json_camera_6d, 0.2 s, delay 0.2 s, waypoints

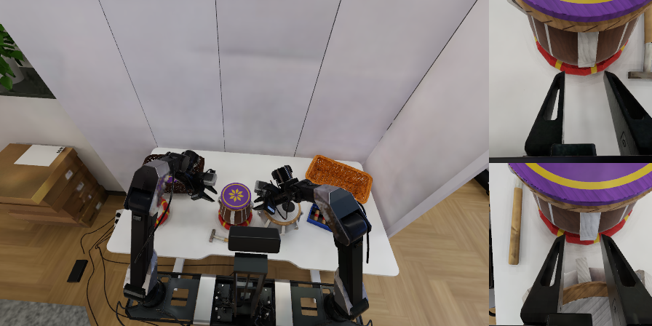R 49 170 888, -72 37 58, 16 -73 67, 32. L -131 137 906, 63 57 52, -18 77 -61, 36. Camera 928, 2 -65 -76
{"right": {"position": [0.049, 0.170, 0.888], "rotation": [-0.673, -0.576, -0.464, 0.163, -0.727, 0.667], "gripper": 0.032}, "left": {"position": [-0.131, 0.137, 0.906], "rotation": [0.751, -0.291, -0.592, -0.185, 0.769, -0.612], "gripper": 0.036}}

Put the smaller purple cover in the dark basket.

{"right": {"position": [0.060, 0.148, 0.871], "rotation": [-0.708, -0.611, -0.355, 0.233, -0.675, 0.700], "gripper": 0.017}, "left": {"position": [-0.149, 0.113, 0.891], "rotation": [0.677, -0.184, -0.713, -0.215, 0.877, -0.430], "gripper": 0.036}}
